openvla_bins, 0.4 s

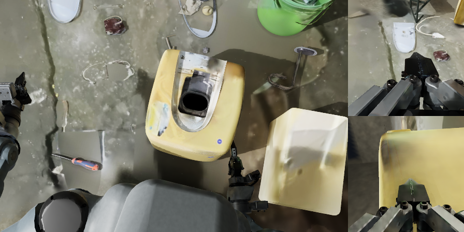R 206 93 1170, -5 -93 37, 1 37 93, 0. L -483 -133 1061, -3 -80 60, 100 -3 0, 0. Camera 1443, 0 -21 -98

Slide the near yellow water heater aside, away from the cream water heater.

122 130 127 130 126 127 0 128 128 128 128 128 128 0
